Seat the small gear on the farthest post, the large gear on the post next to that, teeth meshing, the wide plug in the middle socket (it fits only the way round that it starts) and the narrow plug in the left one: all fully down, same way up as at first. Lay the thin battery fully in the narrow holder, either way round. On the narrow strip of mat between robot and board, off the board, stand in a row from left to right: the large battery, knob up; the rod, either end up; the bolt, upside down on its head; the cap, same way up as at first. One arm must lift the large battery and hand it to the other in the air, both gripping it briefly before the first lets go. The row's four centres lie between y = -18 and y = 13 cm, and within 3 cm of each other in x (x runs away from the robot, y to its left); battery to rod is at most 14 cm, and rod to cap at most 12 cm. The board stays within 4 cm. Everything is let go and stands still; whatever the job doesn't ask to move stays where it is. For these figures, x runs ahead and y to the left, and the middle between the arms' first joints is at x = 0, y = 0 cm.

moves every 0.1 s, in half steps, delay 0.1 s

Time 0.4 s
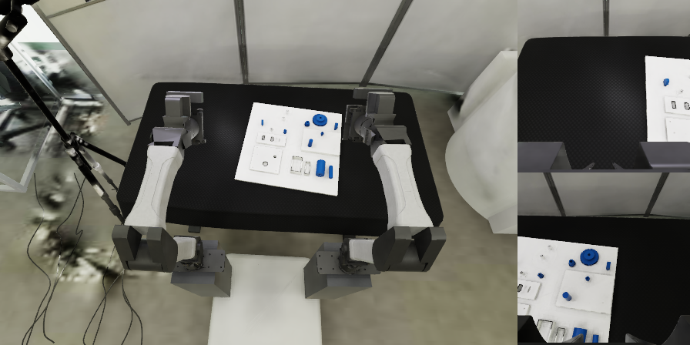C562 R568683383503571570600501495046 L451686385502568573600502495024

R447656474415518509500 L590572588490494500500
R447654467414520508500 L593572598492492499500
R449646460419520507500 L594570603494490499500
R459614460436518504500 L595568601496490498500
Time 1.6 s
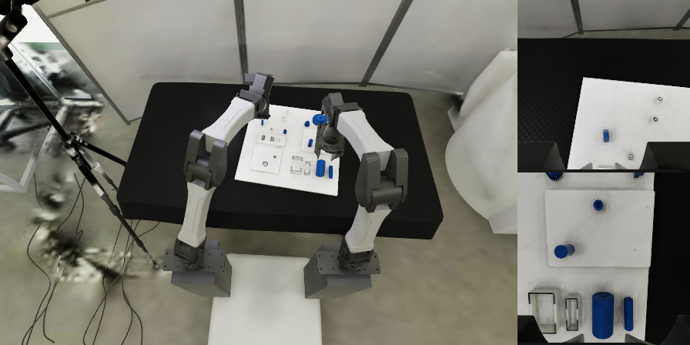C562 R556717380503598519598500482044 L500716428506575566600498493024

R493514487490500500500 L503544498487494507500
R495514486493500500500 L493538490487494507500
R496512488493500500500 L491536487489496508500
R497506492 L492536489490496507500
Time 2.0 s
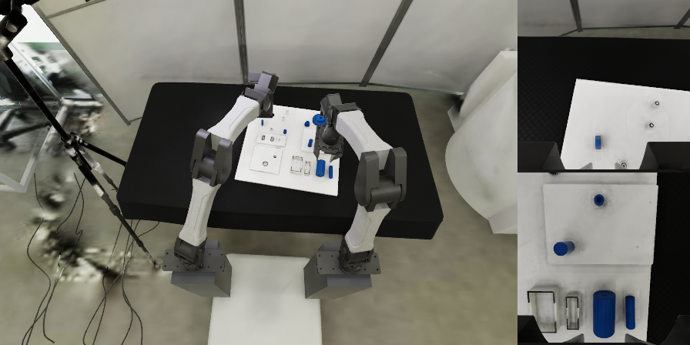C562 R555718379503598517598500482044 L501717429505576565600498494024

R500504493 L492536489490496507500
R501504494 L492538489489498505500
R500504497 L493538487489498505500
L495534489489498505500
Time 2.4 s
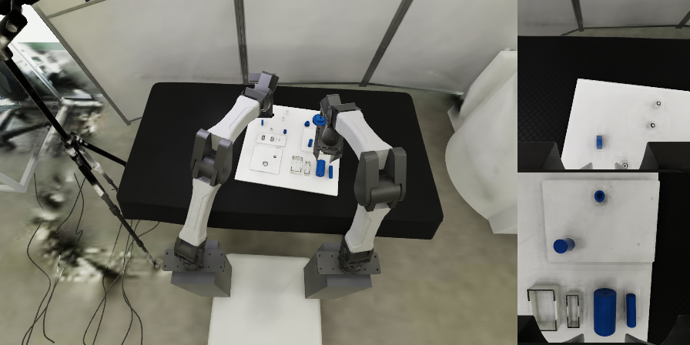C562 R555718379503599516598500482044 L501718429504577564600499495024

L494524492494498505500
L496508495
L500496500
L501494502
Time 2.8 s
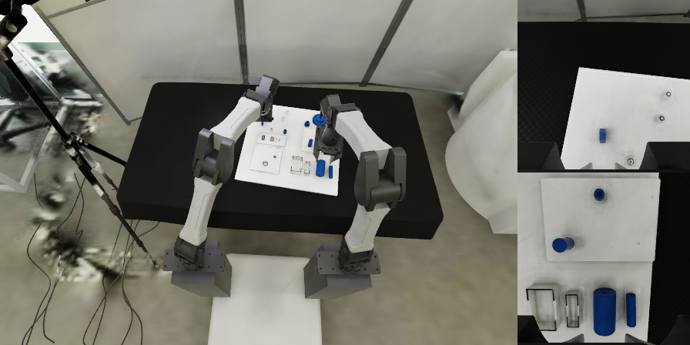C562 R555719378503599515598500482044 L500722427501579561600502496024

L501492502
L501494502
L501494502
L501494502
L501494502
L501494502
L501494502
L501494502
L500494500
L500494500
L500496500
L500496500
L500496500
L499496498
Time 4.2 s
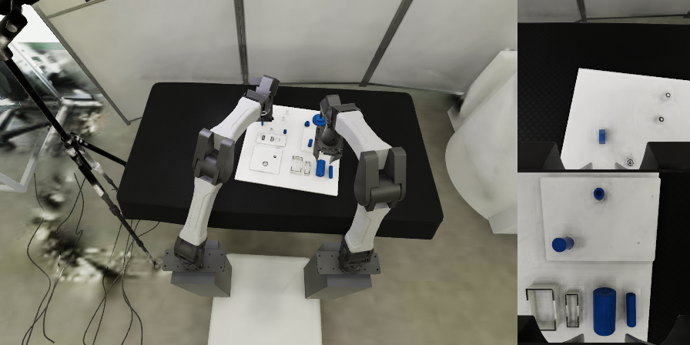C562 R555719378503599515598500482044 L500722428501579561600502496024

L499496498
L496500505
L494506512503498500500
L494516522504498499500
L495528531507498500500
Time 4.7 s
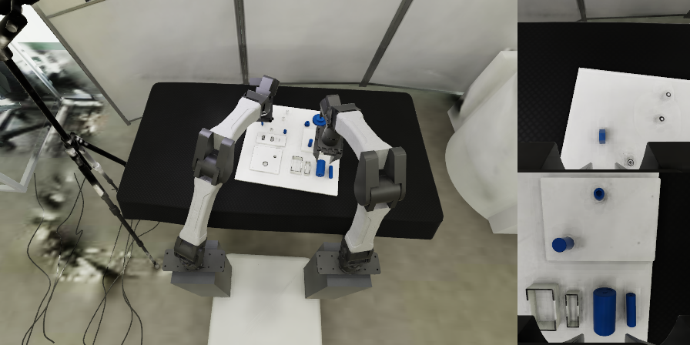C562 R555719378503599515598500482044 L500722428502578562600501496024

L497542534
L494558536
L492568533
L491574531
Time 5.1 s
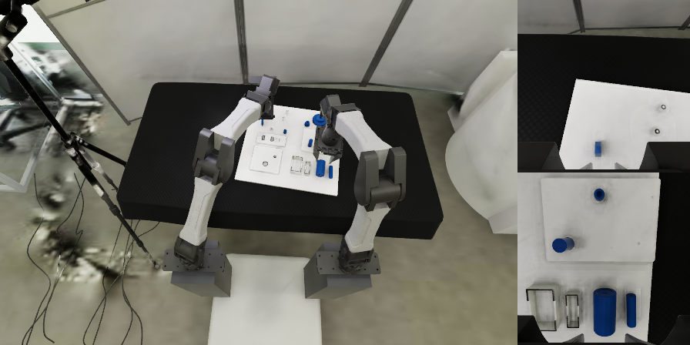C562 R555719378503599515598500482044 L501724432503575566600499496024

L490562527
L493546525
L495532524
L495528521
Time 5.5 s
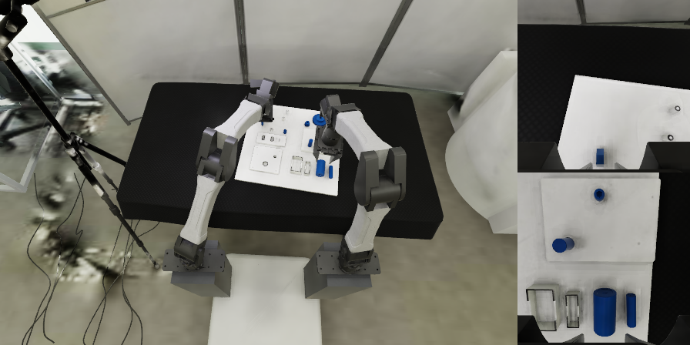C562 R555719378503599515598500482044 L501729434502577564600500497024

L493530517
L492534513
L491536511
L491536511
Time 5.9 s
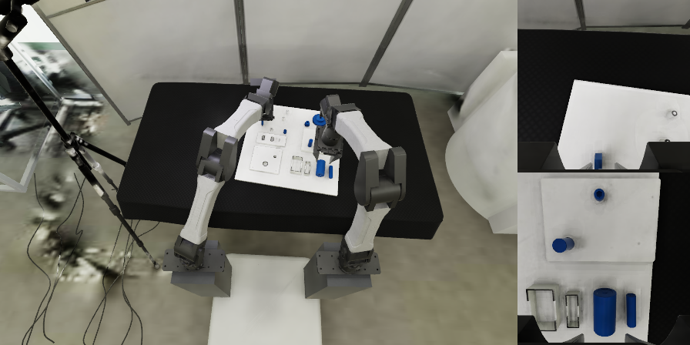C562 R555719378503599515598500482044 L501728435502576565600500497024

L491536511
L490534507
L494522502
L500506500
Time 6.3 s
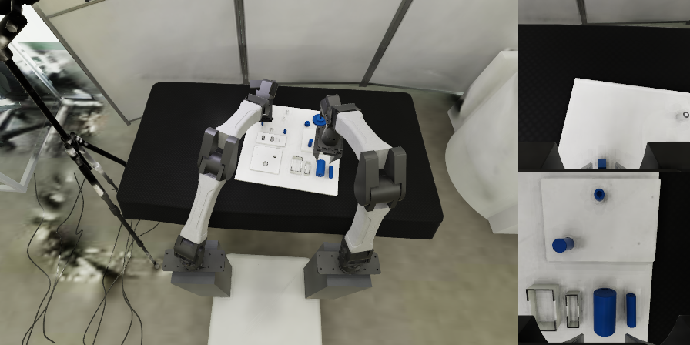C562 R555719378503599515598500482044 L499733436500577564600502497024

L503494500
L506492501
L504494499
L504494499
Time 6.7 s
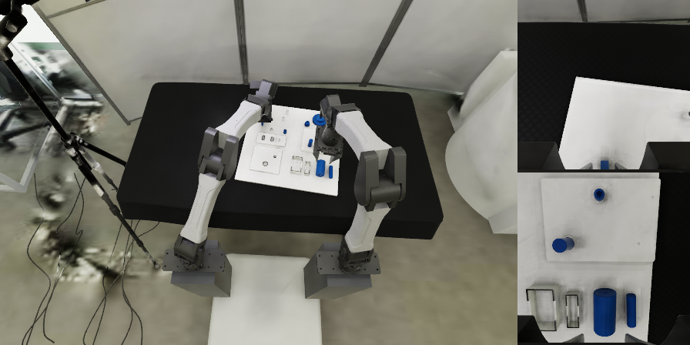C562 R555719378503599515598500482044 L499733436501577564600502497024

L503496498
L503498498
L503498498
L503498498
hold
L500498497502500499476
L500498497502500499476
L499498498502500499488
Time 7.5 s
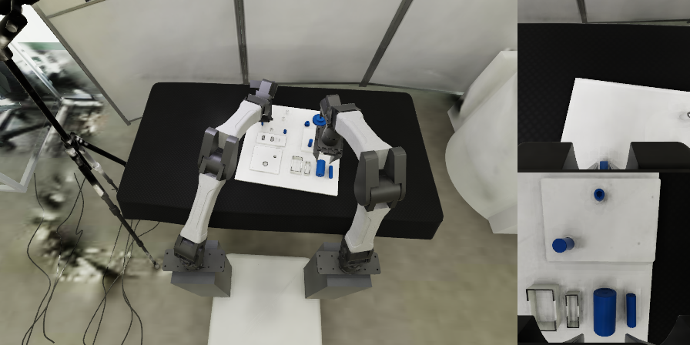C562 R555719378503599515598500482044 L500733437501577564600501497006

L498500497500500500494
L499500496500500500494
L498500494500500500494
L498494497
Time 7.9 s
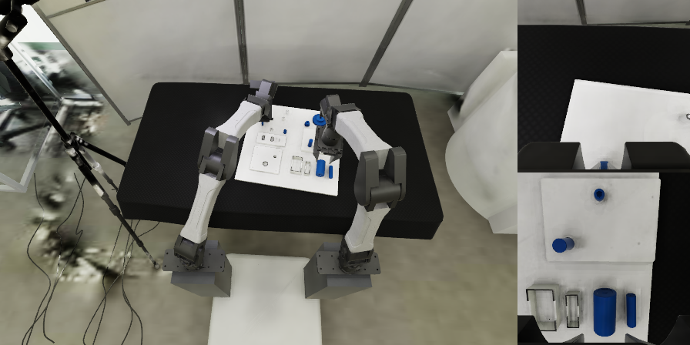C562 R555719378503599515598500482044 L500733437501576565600501497006

L496490498
L500472493497500502494
L503452488
L504436475495506511494
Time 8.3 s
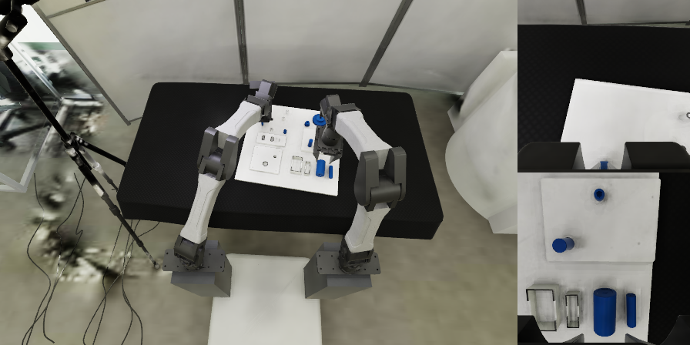C562 R555719378503599515598500482044 L499732436501577564600502497006

L504422465496510515494
L505432442494516526494
L505442425495522534494
L501468423496520532494
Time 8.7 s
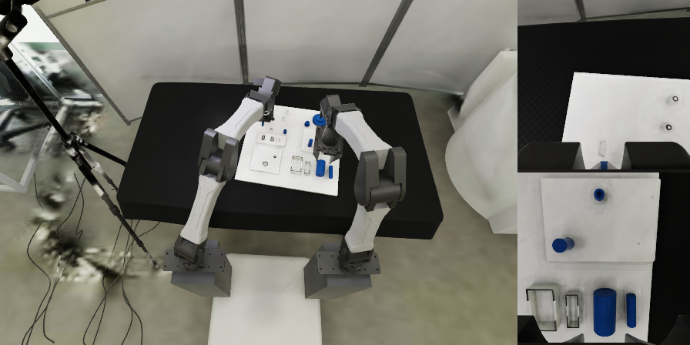C562 R555719378503599515598500482044 L502724429499579561599509489006

L494496423495514531494
L487518445496506522494
L488522469501500514494
L489514495505498506494
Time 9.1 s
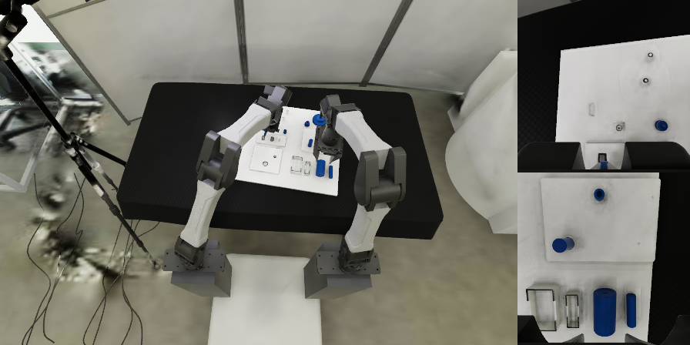C562 R555719378503599515598500482044 L503727415495583556596520480006

L493502510510496503494
L498490518513498501494
L498490518513498501494
L499488516512498499494
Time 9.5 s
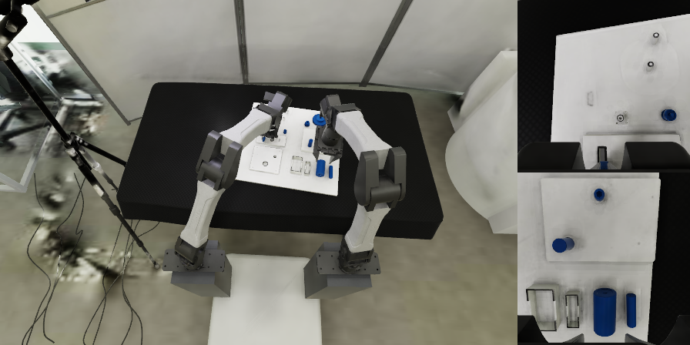C562 R555719378503599515598500482044 L502730415494582556596521480006

L498490514510498500494
L498490514508498501494
L498490511506498501494
L498490511506498501494
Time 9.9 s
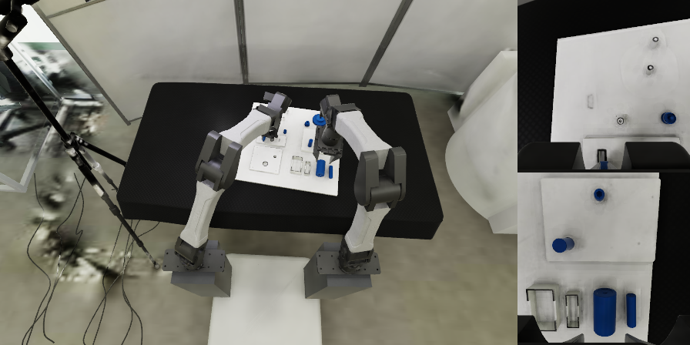C562 R555719378503599515598500482044 L502730415494581558596520481006

L497490510
L497490510
L497490510
L497492507
L499492506
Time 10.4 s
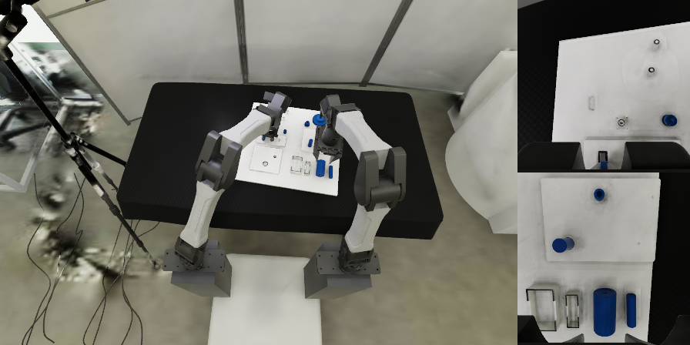C562 R555719378503599515598500482044 L502730416494581559596521482006

L499494506
L501494504
L500494503
L501494502
L501494502
L501496502
L501496502
L501496502
L501496502
L501496502
L501496502
L501496502
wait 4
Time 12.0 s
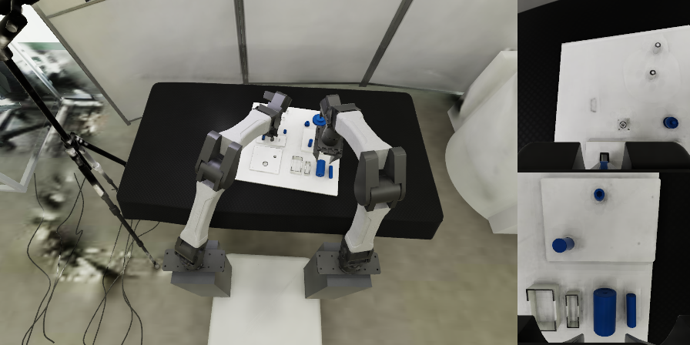C562 R555719378503599515598500482044 L502729416493580560596521482006

L498500501
L496500501
L494500502
L495500504
L497500502498500501494
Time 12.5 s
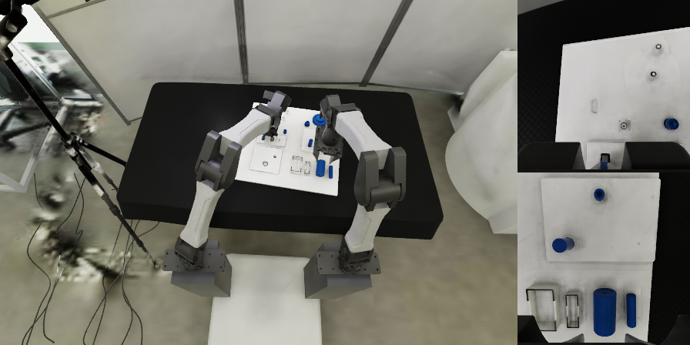C562 R555719378503599515598500482044 L501729417493580560596521482006

hold
L499504498
L495512494
L494514492495500504494
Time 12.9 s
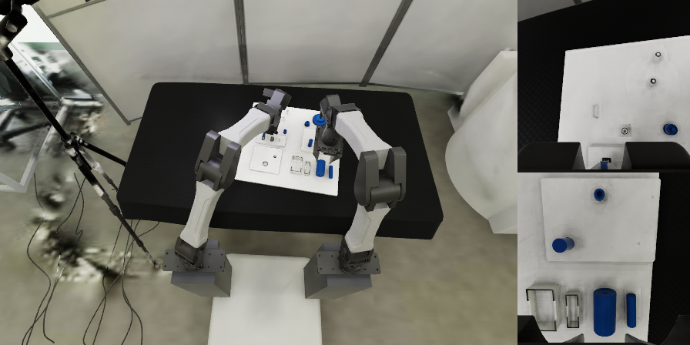C562 R555719378503599515598500482044 L502727418494579561596521483006

L494514492495500504494
L494514492
L495514494
L496512495
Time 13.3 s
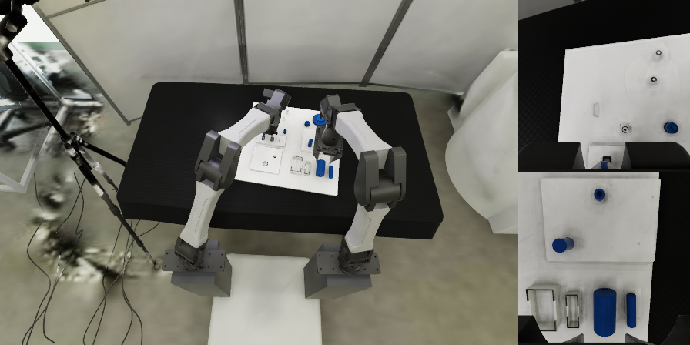C562 R555719378503599515598500482044 L501728418494579561596521482006

L496512495
L498512497
L498510497
L498510497
L498510497
L498510497
L498510497
L499508498
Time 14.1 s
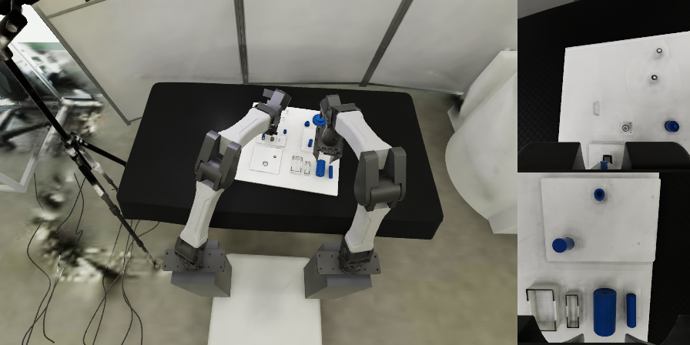C562 R555719378503599515598500482044 L501728417493580560596522482006

L500506500
L500504500
L500504500
L500504500
L500504500
L500504500
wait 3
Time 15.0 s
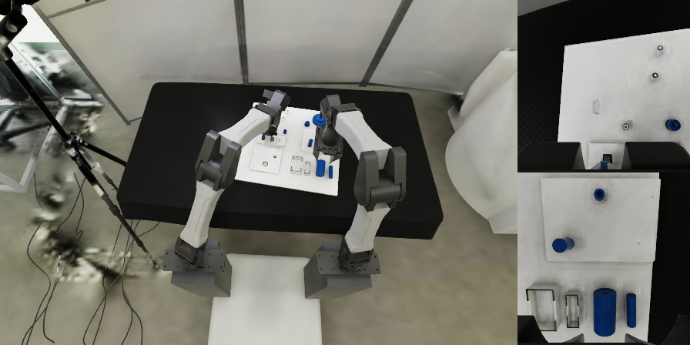C562 R555719378503599515598500482044 L501729417493580560596522482006

L500506500
L500512500498500501494
L499516498
L500518500497500502494
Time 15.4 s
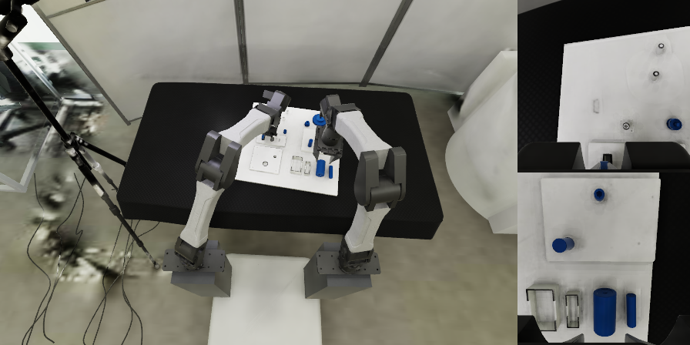C562 R555719378503599515598500482044 L501730417492581559596522482006

L500510500
L501506502
L501506502
L501506502
L501506502
L501506502
L501506502
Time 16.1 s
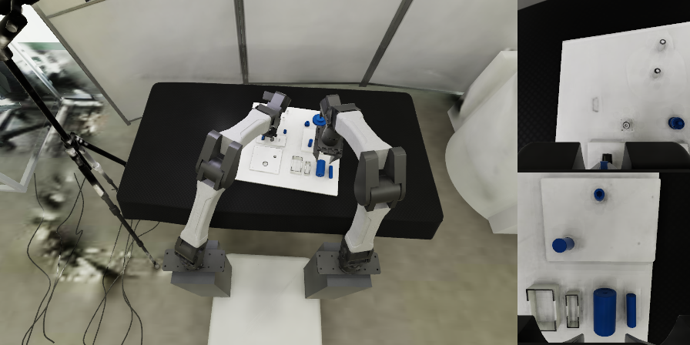C562 R555719378503599515598500482044 L501731417492581559596523482006

L502506499
L502506499
L502504499
L500504497
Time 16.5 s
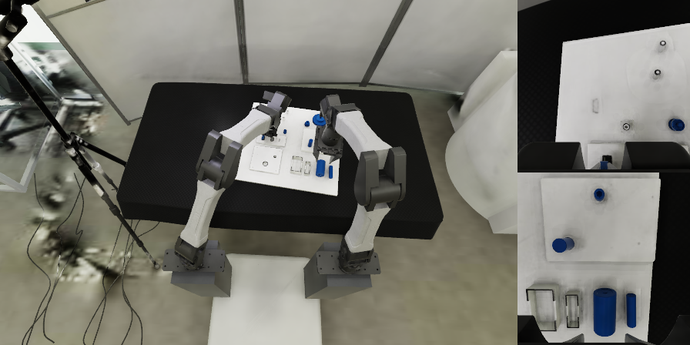C562 R555719378503599515598500482044 L501731417492580559596523482006

L500504497
L501504494
L505506494
L508506494500502500494
L511506495
L510506497
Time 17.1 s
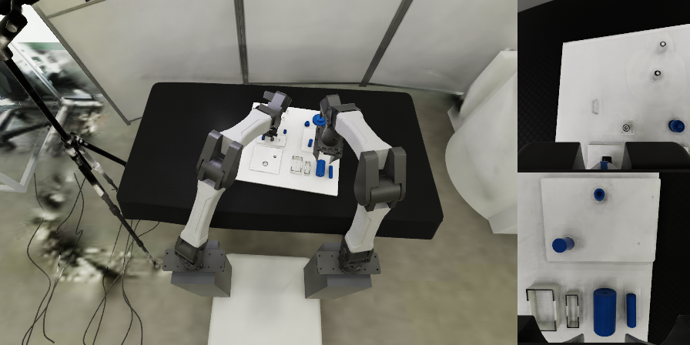C562 R555719378503599515598500482044 L501731417491580559596523482006

L509506499500502497494
L510504500
L513506501
L513506501
L511506502
L510506500
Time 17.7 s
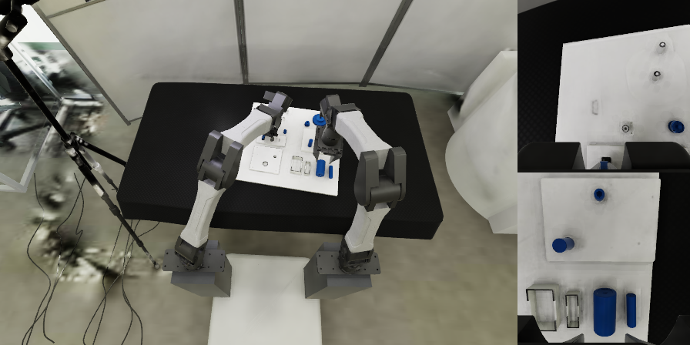C562 R555719378503599515598500482044 L501731418491580560596524482006

L510504500
L510504497
L510504497
L509504499
L507504500
L504504499
L504496499
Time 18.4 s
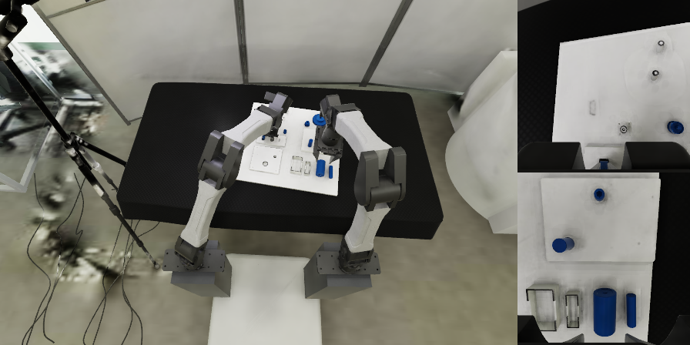C562 R555719378503599515598500482044 L501732418491580559595524482006

L506496498
L504496499
L504496499
L504496499
L504496499
L504496499
L504496499
L504496499
L504496499
L504496499
L504496499
L503496500
L504496499
L503496500
L502496499
L498496501502500496494
L497498502503498493494
L495496504503498488494
L494496502503498483494
